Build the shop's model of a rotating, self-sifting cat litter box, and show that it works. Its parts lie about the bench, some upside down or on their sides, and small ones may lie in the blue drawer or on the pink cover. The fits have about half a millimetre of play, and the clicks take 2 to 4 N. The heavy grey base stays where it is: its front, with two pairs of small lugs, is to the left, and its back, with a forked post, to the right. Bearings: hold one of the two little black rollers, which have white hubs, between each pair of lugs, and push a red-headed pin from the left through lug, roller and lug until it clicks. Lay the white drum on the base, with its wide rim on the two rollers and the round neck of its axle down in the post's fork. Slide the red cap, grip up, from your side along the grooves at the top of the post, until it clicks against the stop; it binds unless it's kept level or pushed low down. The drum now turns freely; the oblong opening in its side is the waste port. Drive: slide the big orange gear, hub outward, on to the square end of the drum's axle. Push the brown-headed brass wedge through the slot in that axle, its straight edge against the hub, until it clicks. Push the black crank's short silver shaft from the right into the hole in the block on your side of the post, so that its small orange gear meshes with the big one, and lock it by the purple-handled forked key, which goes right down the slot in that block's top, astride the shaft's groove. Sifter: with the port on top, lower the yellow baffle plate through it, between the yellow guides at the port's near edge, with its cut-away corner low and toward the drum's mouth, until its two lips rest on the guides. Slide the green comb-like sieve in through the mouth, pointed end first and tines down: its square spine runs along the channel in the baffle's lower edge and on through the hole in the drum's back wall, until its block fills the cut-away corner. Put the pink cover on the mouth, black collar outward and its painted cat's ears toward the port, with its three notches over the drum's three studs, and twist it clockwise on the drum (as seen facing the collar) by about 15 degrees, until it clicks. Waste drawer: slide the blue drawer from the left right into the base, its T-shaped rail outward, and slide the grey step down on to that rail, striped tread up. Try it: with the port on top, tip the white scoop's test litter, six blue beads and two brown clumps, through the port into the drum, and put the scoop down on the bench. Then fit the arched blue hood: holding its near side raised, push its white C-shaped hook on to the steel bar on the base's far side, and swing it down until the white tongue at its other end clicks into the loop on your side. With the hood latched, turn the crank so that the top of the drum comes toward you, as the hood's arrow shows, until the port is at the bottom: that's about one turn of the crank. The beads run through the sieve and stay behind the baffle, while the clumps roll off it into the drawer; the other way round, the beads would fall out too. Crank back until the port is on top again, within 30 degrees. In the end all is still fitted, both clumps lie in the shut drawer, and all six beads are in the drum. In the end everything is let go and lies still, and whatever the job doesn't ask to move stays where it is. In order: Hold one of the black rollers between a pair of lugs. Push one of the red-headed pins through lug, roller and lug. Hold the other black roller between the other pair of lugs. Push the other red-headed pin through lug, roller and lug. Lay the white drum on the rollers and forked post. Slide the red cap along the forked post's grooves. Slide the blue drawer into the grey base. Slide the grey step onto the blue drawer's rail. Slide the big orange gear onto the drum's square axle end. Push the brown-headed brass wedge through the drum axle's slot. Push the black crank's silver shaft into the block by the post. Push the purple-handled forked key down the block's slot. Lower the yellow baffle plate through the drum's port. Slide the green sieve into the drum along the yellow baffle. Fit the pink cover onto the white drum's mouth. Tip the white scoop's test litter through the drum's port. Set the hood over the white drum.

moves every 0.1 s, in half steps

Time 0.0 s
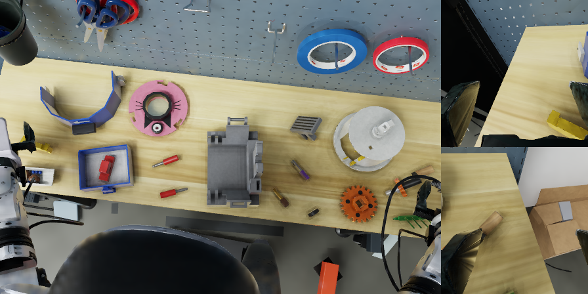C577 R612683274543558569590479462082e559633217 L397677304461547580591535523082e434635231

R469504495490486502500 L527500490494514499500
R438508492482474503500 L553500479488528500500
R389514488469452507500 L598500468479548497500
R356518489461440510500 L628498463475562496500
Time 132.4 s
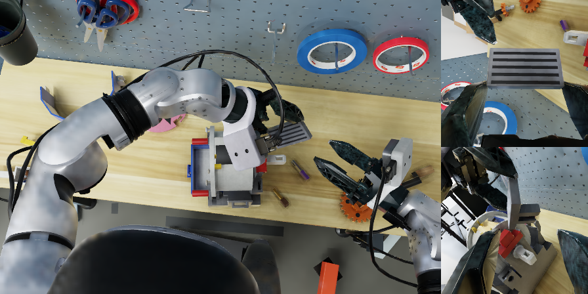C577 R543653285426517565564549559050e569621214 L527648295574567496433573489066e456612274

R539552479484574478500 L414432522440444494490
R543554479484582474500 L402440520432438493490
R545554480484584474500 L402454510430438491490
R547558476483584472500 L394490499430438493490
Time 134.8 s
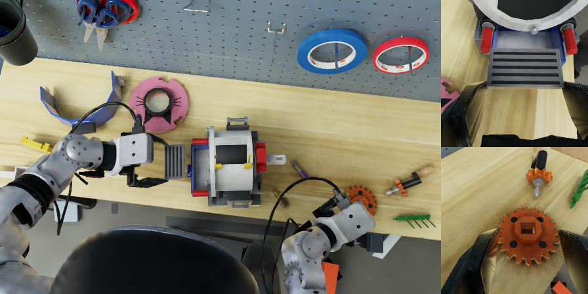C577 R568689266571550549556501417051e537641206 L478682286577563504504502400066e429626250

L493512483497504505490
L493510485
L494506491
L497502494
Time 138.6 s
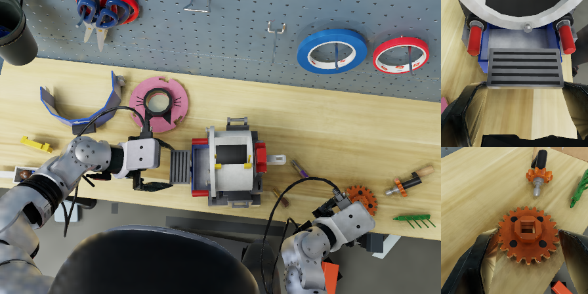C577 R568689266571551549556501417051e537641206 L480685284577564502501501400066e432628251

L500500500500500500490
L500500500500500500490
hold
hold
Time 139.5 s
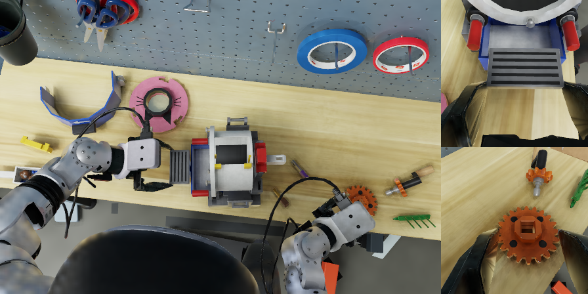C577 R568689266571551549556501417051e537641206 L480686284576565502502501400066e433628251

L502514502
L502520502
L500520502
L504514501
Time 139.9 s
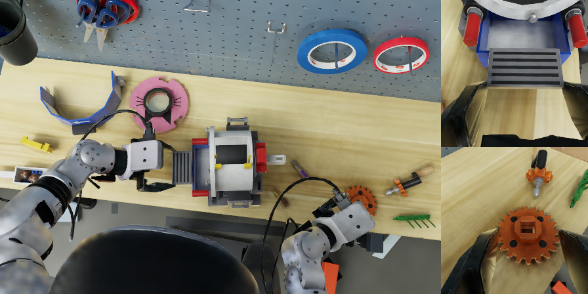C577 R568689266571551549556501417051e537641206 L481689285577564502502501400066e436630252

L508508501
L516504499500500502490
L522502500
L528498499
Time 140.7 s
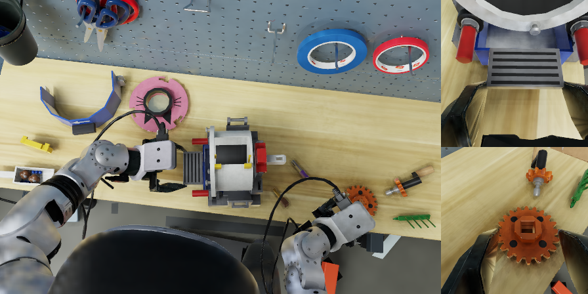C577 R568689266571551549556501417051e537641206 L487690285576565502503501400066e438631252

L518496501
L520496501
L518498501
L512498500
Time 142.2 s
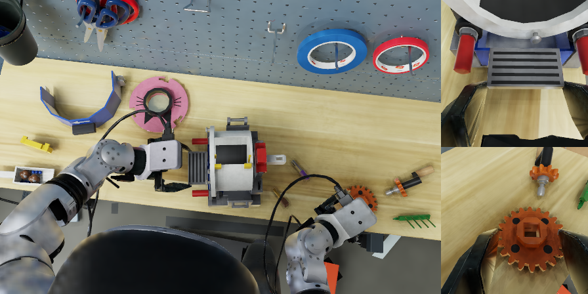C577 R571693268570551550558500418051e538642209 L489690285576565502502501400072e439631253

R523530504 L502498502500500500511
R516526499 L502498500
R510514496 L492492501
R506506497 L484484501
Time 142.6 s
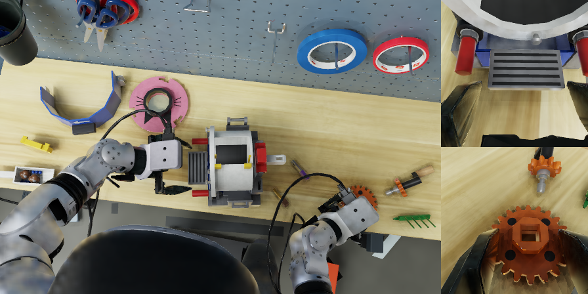C577 R573696268570551549557500418051e538643213 L488690285576565502502501400078e438631253

R502502500500502500460 L480482499
R502502500500502500460 L484482499
R502500500500502500463 L488482500
R502500500500502500471 L488484502
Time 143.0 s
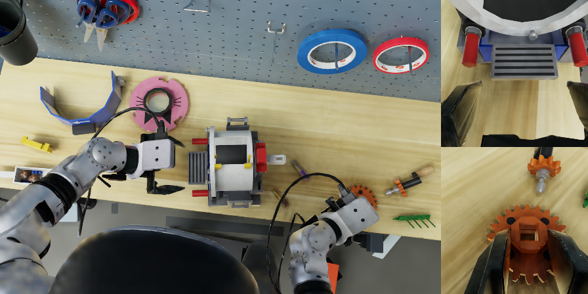C577 R573697268571551549557500418030e538643213 L485687285575566502501502400078e435629252

R502500500500502500471 L488486502
R502500500500500500471 L486486502
L486488500
L492492501
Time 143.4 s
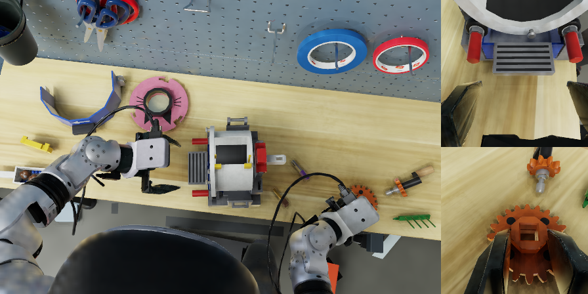C577 R573697268571551549557500418030e538643213 L484685285575566502501502400078e433628251

L496494501
L496496503
L496496503
L496498503
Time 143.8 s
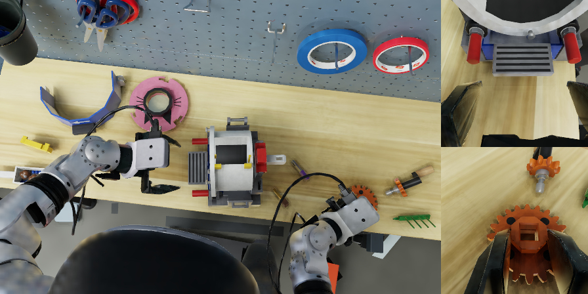C577 R573697268571551549557500418030e538643213 L484685285575566502501502400078e432628251

L496498503
hold
hold
hold
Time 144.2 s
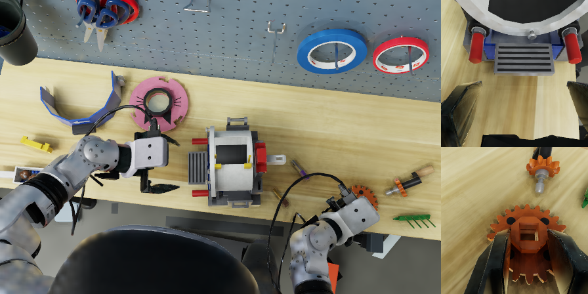C577 R573697268571551549557500418030e538643213 L483685285576565502502501400078e432628250

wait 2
R500486500 L483500505498480500500
R500472500 L467500507496462501500
R483456523501488518490 L448494515496436499500
R465450548500476538490 L439488522495420497500
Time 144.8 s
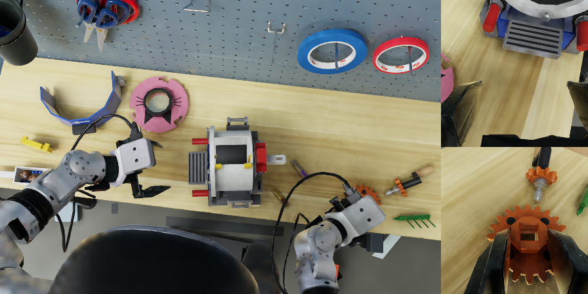C577 R573692269566555551560502420030e541641210 L475686285571567520529498404078e427626244

R445454572499462559490 L429486526495410497460
R430462582499454571490 L428484532498406498460
R427466577505454578490 L424486531498406498468
R426466567509456582490 L422486529496406499487
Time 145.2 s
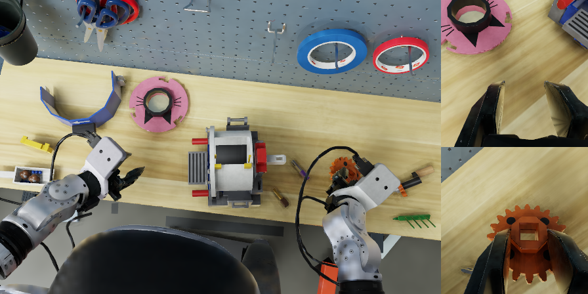C577 R563685282525573563573529438030e551638212 L460685289549569553577495436034e422624234

R432466545517466582490 L417488528496406499500
R438468530526474583490 L419490523494406499500
R443466513532482584490 L416492520494406499500
R451464508536488583490 L415492516494406499500
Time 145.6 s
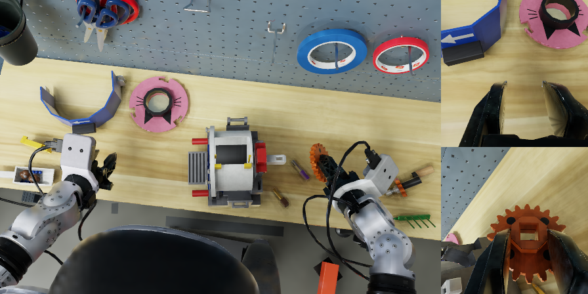C577 R550681287478564574557570457030e556635214 L445684293512571569599494489032e423626228

R456462503538492583490 L413494512494406499500e531532481
R458462501539494581490 L412494510492406499500e537536492
R465462500536496573490e491508522 L408496509492406501500
R469468499531496564490 L406494509492406503500
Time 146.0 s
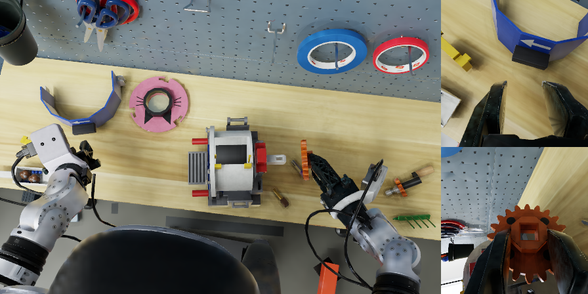C577 R542675287452530582519595477030e556635215 L430683296473574562589494545032e429632228

R479478497522496547490 L406498505490404502500
R491486497515498530490 L407498501490404502500
R488492498507500517490 L416500497490414502500
R484494501503502508490 L426502494490424502500
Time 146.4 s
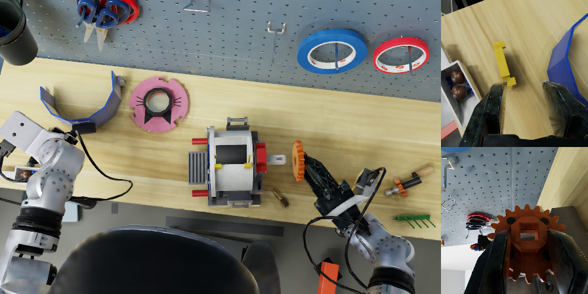C577 R538673286446516583503599484030e555636218 L415682298446576535552498585032e436636237

R481492505 L448504492492446501500
R481488509 L464504492494462501500
R494488511505504503490 L483502493496482503500
R502488510505504503490 L493500497498492502500
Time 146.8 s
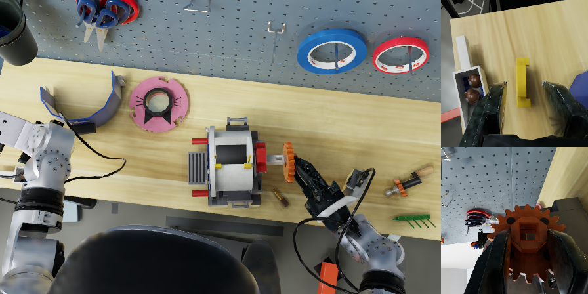C577 R534673285446515582502599484030e553637217 L409682297440577520532501595032e438635243

R505490507
R505490507 L503498504
R505490507 L505498505
R505490507 L505498505
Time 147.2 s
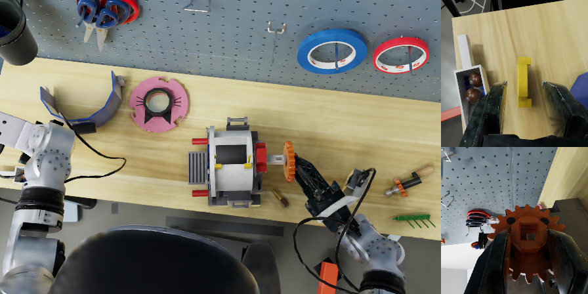C577 R535673286446514583502599484030e553637217 L409683297440577519531501595032e438635243

R505492507 L503498504
R503494506
R501496504
hold
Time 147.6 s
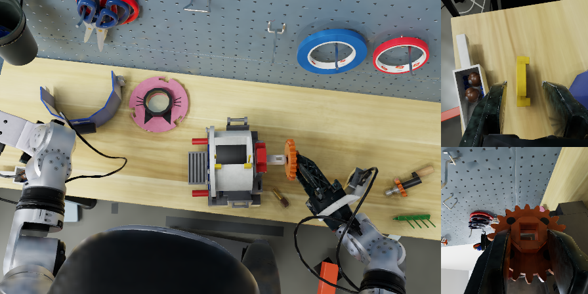C577 R535672286447513584501599485030e553637217 L409683297439577520531501595032e438635243

hold
hold
R496500499
R491500497
R489500498
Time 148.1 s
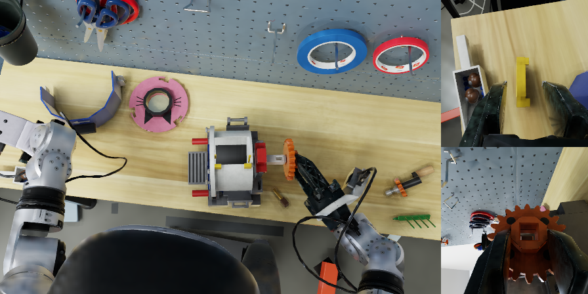C577 R534672286447513584500599485030e553638217 L409682297439577520532501595032e438635243

R489500498
R488500498
R486502498
R490502500
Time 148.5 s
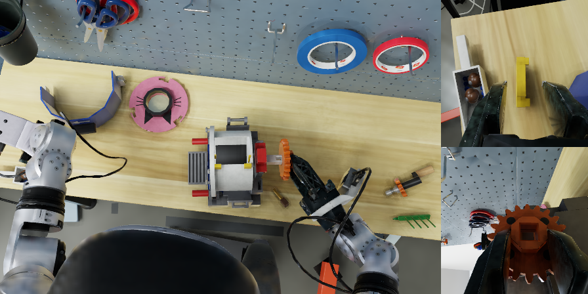C577 R532672286447513584500599485030e552638216 L409682297439577520532501595032e438635243

R488502498
R484502499
R484502499
R484502499
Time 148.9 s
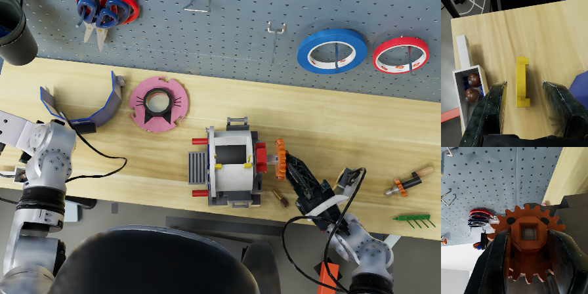C577 R530672286447513584501599485030e550639215 L409682297439577520532501595032e438635243

R481502497
R481500497
R482500499
R482502499
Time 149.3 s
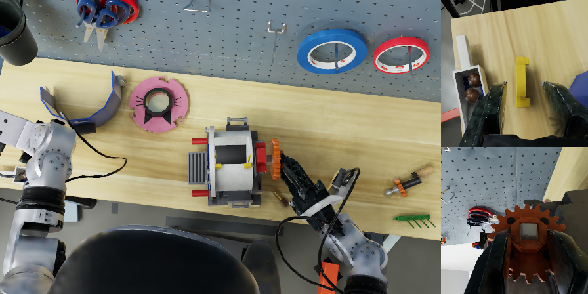C577 R528672286447513584501599485030e549640214 L409682297439577520532501595032e438635243

R481502497
R479502497e483506495
R479502495e483506497
R483502497500496500490
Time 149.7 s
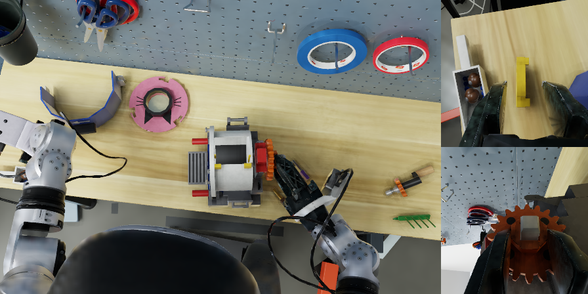C577 R525672286448512584500599486030e547640213 L409682297439577520532501595032e438635243

R489502496
R489502498
R491502497
R491502497
R491502497
R489502498
R491502497
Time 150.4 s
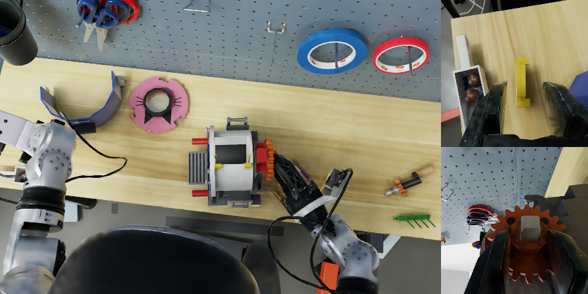C577 R525672286448512584500599486030e547640213 L409682297439577520532501595032e438635243

R491502497
R494500499
R498500498
R500500500500500500490
R500500500500500500514
R498500500500500500514
R498502498500500500511
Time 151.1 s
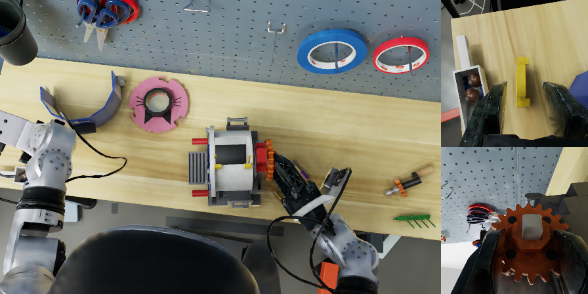C577 R525672286447512584500599486041e547640213 L409682297439577520532501595032e438635243

hold
hold
hold
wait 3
R511498492
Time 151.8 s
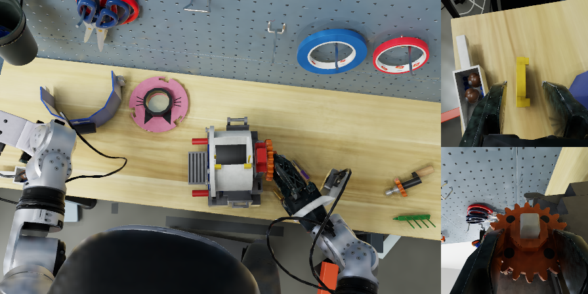C577 R525672286447512584500599486042e547640213 L409682297439577520532501595032e438635243

R522496484
R536500474506496489500
R546500468513494478500
R535516466521486454490
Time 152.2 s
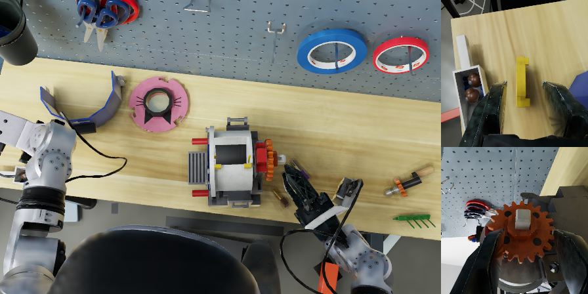C577 R530673280445514583509599490040e550638210 L409682297439577520532501595032e438635243

R521526468528480437490
R512530472534474426494
R510532472536472423500
R510532474536472423500
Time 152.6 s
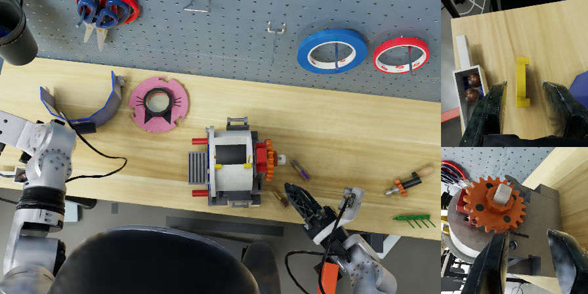C577 R533679275441522578549587512032e552637207 L409682297439577520532501595032e438635243

R510532474536472421500
R512534474536472421500
R512532474536472421500
R514534473536472421500
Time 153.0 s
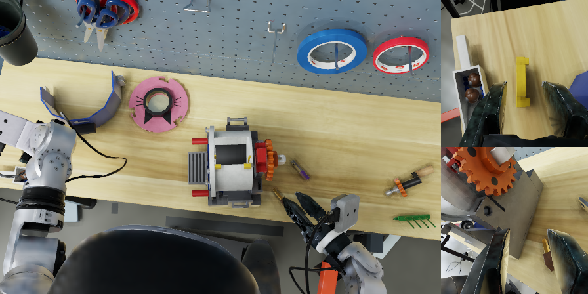C577 R535685270441533574577552538032e551636204 L409682297439577520532501595032e438635243

R512536472536472421500
R510532474531474430500
R508530474527478439500
R507522481519484456500
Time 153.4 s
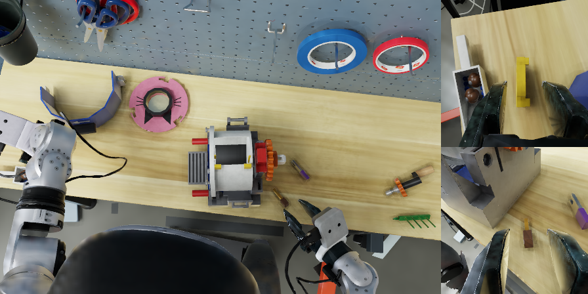C577 R536690266446543572582510556032e550636203 L409682297439577520532501595032e438635243

R506516485513488469500
R505510491506494485500
R503504495503498493500
R504502497
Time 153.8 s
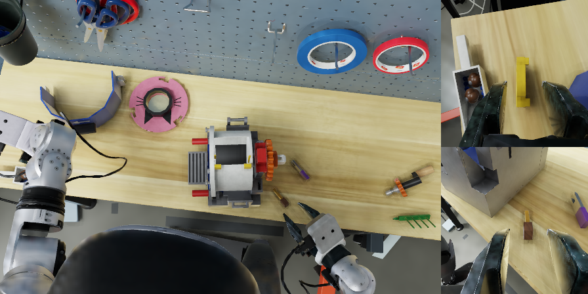C577 R536691265446545572580500560032e550636203 L409682297439577520532501595032e438635243

R504502497
R503504495
R503504495
R504502497
